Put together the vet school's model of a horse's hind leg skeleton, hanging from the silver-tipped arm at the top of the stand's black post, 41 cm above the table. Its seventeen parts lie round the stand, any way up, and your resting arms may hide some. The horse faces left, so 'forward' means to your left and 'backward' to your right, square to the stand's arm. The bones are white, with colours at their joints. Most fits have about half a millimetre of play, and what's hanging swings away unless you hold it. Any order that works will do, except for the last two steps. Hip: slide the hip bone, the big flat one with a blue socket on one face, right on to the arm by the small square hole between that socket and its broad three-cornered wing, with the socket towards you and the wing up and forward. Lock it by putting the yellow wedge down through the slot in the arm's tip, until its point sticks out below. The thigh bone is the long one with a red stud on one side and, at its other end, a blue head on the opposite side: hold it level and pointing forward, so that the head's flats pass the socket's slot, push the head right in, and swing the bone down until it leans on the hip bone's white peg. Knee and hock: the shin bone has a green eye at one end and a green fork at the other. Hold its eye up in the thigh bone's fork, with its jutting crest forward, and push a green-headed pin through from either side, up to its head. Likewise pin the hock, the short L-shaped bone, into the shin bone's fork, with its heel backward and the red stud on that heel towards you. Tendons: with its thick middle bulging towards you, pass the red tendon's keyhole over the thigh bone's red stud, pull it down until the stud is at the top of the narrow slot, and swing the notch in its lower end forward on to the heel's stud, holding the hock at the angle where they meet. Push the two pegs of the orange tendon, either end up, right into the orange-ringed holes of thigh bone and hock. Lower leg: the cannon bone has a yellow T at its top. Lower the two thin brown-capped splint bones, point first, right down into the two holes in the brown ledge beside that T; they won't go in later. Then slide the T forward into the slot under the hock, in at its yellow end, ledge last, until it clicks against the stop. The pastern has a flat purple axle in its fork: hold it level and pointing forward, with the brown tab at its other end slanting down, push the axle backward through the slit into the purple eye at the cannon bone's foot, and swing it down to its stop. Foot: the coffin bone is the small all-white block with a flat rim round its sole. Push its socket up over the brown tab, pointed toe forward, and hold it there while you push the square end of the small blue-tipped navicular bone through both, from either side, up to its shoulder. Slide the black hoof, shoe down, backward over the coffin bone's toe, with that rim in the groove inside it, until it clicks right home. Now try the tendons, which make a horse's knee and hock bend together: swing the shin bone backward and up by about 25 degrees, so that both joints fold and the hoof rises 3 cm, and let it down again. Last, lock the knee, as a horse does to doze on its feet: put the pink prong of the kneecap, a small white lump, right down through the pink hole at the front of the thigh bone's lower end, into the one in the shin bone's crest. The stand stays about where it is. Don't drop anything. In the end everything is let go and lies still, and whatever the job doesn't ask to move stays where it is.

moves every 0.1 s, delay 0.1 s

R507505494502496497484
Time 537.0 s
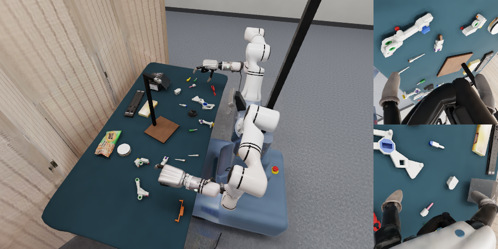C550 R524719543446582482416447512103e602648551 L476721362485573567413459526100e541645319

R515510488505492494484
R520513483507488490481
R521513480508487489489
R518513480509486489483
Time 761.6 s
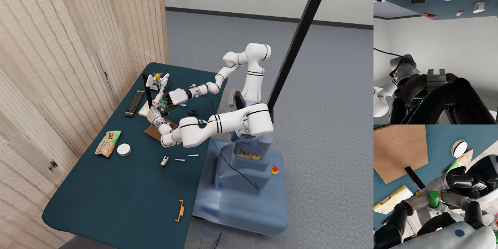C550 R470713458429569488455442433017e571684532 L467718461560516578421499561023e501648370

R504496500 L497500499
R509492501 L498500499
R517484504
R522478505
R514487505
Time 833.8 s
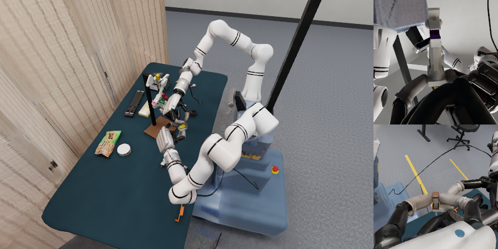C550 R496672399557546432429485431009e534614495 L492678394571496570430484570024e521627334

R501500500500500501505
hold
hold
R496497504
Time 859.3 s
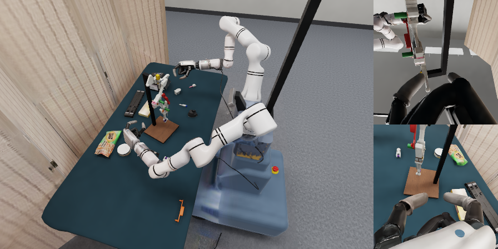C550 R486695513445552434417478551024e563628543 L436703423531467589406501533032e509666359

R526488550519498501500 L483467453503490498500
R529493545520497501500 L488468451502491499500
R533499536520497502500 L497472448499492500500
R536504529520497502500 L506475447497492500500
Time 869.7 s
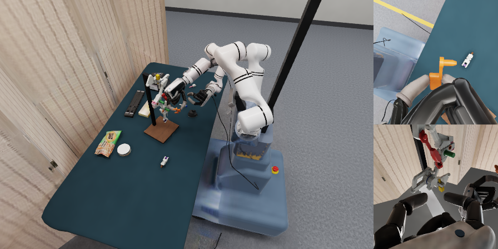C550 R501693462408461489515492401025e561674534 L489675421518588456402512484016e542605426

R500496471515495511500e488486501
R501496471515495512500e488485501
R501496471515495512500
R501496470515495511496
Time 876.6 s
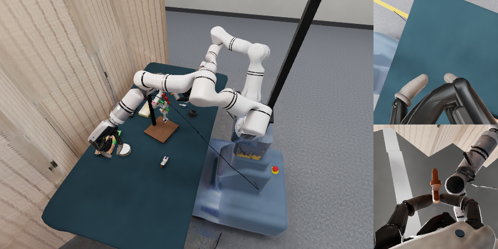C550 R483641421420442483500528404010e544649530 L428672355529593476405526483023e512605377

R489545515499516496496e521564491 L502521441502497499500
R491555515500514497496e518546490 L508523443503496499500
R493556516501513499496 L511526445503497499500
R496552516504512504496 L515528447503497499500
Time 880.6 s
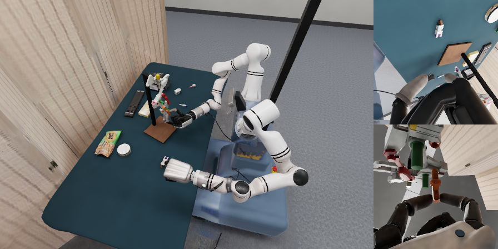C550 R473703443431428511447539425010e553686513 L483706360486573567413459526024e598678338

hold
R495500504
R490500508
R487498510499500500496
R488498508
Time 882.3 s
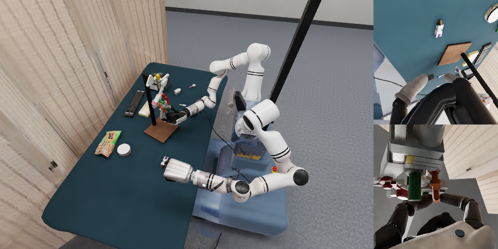C550 R465703449431428512447538424010e549683512 L483706360485573567413459526024e598678338

R497500502
R497500502
R498500501
hold
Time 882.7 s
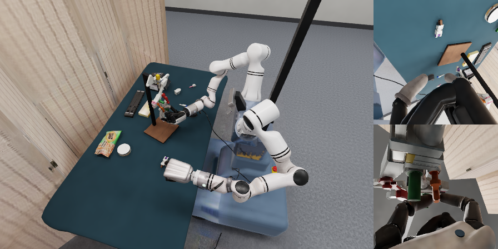C550 R465703450431428512447538424010e548683512 L483706360485573567413459526024e598678338

hold
hold
hold
hold
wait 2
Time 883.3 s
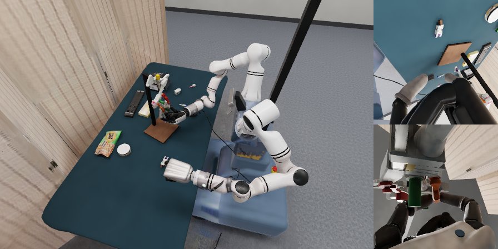C550 R464703450431428512447538424010e548683512 L483706360485573567413459526024e598678338

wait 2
R499500501
R498500501
R498500502
R498500502
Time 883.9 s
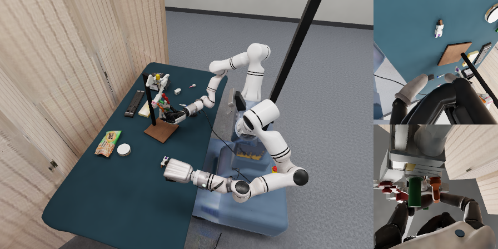C550 R464703450431428512447538424010e548682512 L483706360485573567413459526024e598678338

R498500502
R498500502
hold
hold
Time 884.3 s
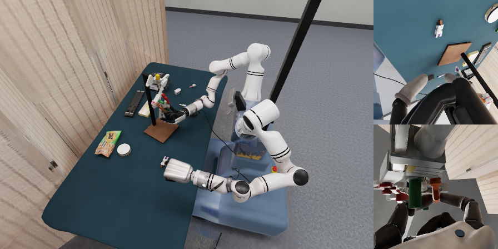C550 R464703450431428511448538424010e548682512 L483706360485573567413459526024e598678338

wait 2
R499500501500501500521
R499500501500501500521
R500500501499501500513
R502499498500499500505
R502500498
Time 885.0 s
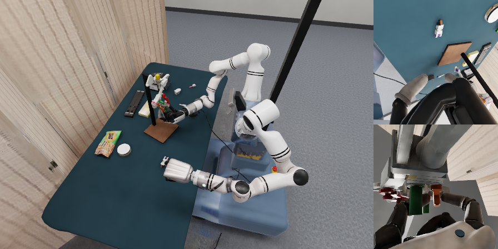C550 R463703451431429512447538424017e548682512 L483706360485573567413459526024e598678338

hold
hold
R505504498
R509508497
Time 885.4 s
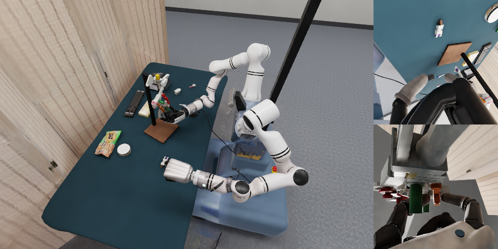C550 R463703451431429512447538424017e548682512 L483706360485573567413459526024e598678338

R512512497
R512512498
R511511498
R506506498
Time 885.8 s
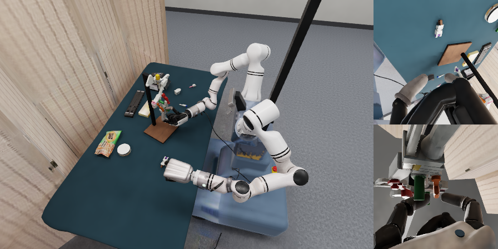C550 R468707450431429512447538424017e550685511 L483706360485573567413459526024e598678338

R505505499
R505505499
R506506499
R506505499
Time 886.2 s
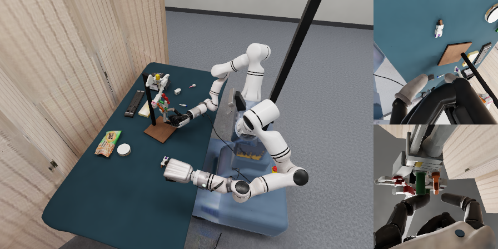C550 R470709449431429512447538424017e552687510 L483706360485573567413459526024e598678338

R505505499
R505505498
R504504499
R502502500
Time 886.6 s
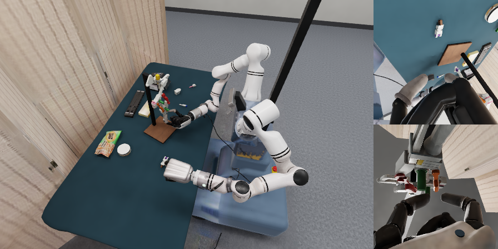C550 R472711449431429512447538424017e553689509 L483706360485573567413459526024e598678338

hold
hold
hold
R502489487502496503500
R505478474504493506500
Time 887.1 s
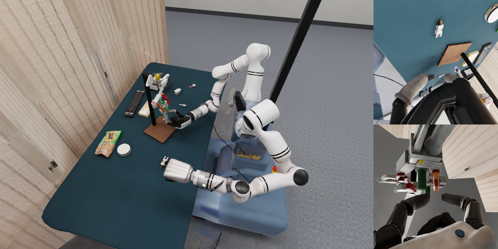C550 R472711448431428511448539424017e553688509 L483706360485573567413459526024e598678338

R508467462506489510500
R509464458508487511500
R513461456508486512500
R515461457508486513500
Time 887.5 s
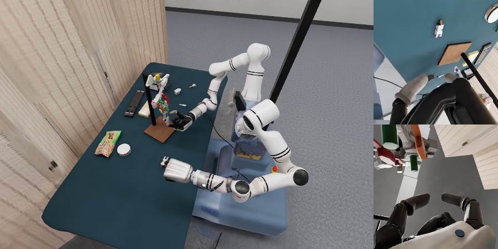C550 R475701436439421497453539421017e548683509 L483706360485573567413459526024e598678338

R518461458508487514500
R519462460508488514500
R522463461508488514500
R522463462508488515500
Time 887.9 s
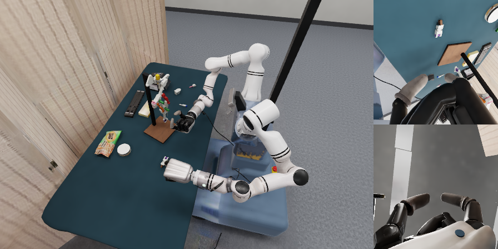C550 R484684417460411476461540417017e539673507 L483706360485573567413459526024e598678338

R524463463507489515496
R525463464507489516500
R527464465507489516500
R527463466507490517500
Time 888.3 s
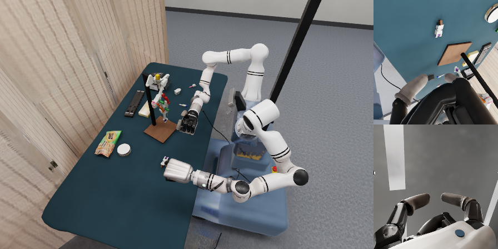C550 R494669402485409462466541415017e533661504 L483706360485573567413459526024e598678338

R528463465507491517500
R528462465506492517500
R529462465506492517500
R529461465506492517500
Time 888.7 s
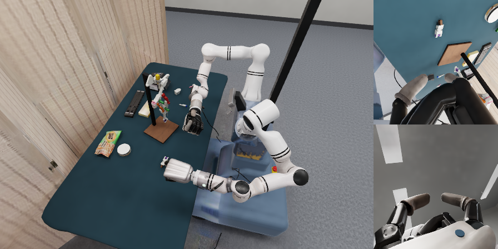C550 R505655389511412454467541415017e529648499 L483706360485573567413459526024e598678338

R530460465506493517500
R531459465505494516500
R530459466504495514500
R529458466503496514500
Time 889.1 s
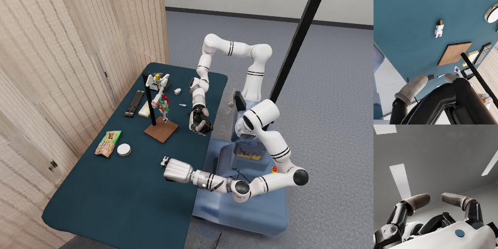C550 R517639375535421449465540415017e528633492 L483706360485573567413459526024e598678338

R530458466503497512500
R531458466503497511500
R532458467503498509500
R532458468502499507500
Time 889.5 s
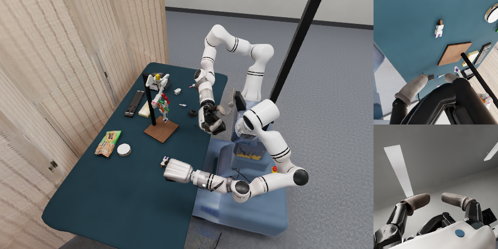C550 R529623361549430448463538415017e531620484 L483706360485573567413459526024e598678338

R533458468502500505500
R534460468503500503500
R535460468504502500500
R537461467504504498500
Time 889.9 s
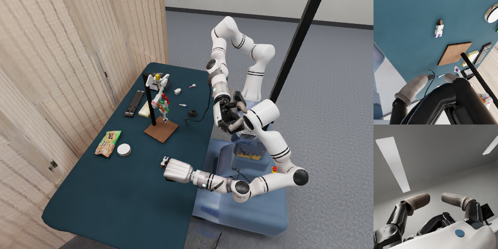C550 R541607349552435445460539417017e539608475 L483706360485573567413459526024e598678338

R529469469506506492495
R522478472508508488495e531476479
R508493479508510487500
R499502484507511488500
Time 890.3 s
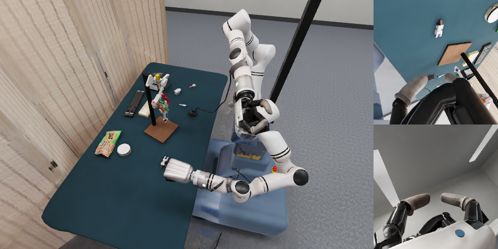C550 R550597337537434435459552425016e549598467 L483706360485573567413459526024e598678338

R485513490507512487500
R483515494507512488500
R476519499506512487500
R475522501505512488500
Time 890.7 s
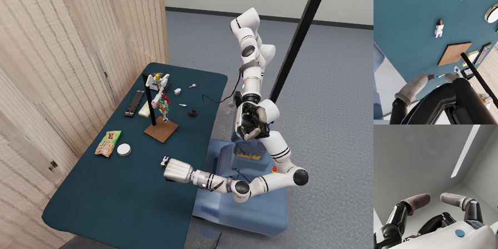C550 R544601333512436424459566438016e555595463 L483706360485573567413459526024e598678338

R483516501504508493500
R484516502504507494500
R478519504503509491500
R478521504503509492500
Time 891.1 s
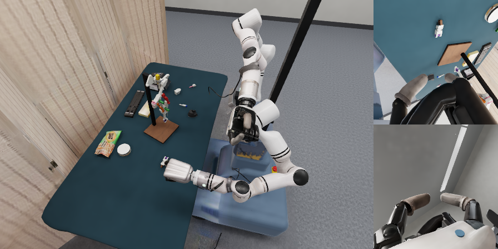C550 R536607334496439421460573445016e556595461 L483706360485573567413459526024e598678338

R479520506503509493500
R477520508503510493500
R476522509504510493500
R477523510503510493500
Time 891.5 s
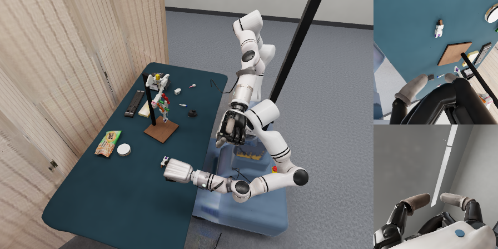C550 R525616337475444421462581455016e557595460 L483706360485573567413459526024e598678338

R476523512502510492500
R477524512503509494500
R485515508502506496500
R484516509502507496500
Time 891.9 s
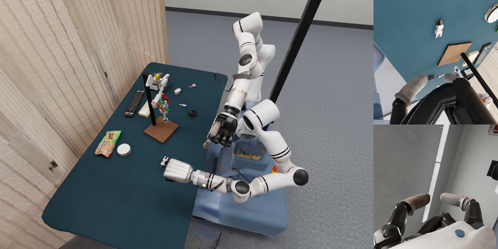C550 R515625342460450423465586463016e557596458 L483706360485573567413459526024e598678338

R480519512501509494500
R476525515502510493500
R485516510502506496500
R484516512502507496500
